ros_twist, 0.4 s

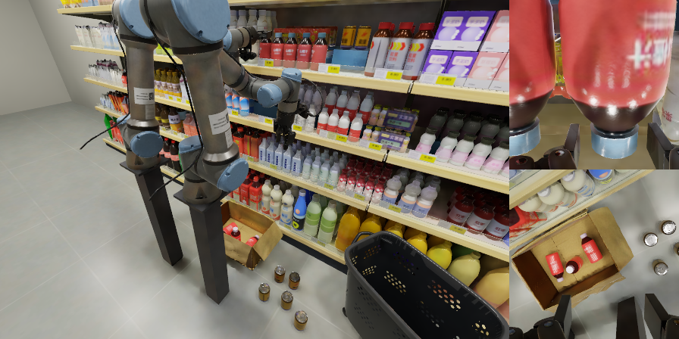R 374 -336 841, 10 11 -99, -44 -88 -15, 57. L 640 -61 1262, 100 -5 7, 5 100 0, 52. Camera -455 -775 1298, 69 49 -54, 58 -81 0

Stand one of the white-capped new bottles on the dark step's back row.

right_twist: {linear: {x: 0.000, y: 0.119, z: -0.237}, angular: {x: -0.06, y: 0.12, z: -0.53}}
right_gripper: {position: 0.054}
left_twist: {linear: {x: -0.209, y: 0.025, z: -0.012}, angular: {x: 0.00, y: 0.00, z: -0.08}}
left_gripper: {position: 0.054}
